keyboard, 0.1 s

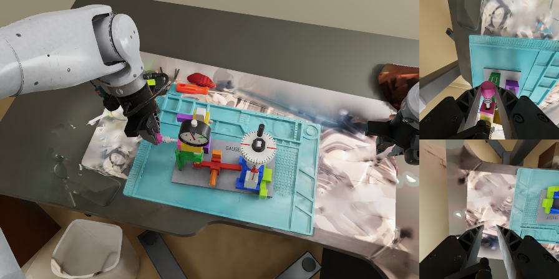R 367 621 306, 1 100 2, -99 1 16, 21. L -114 649 357, 24 93 -27, 16 24 96, 22. Camera 790, 0 88 48, 100 0 0

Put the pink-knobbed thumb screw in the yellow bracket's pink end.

L> d3 x22
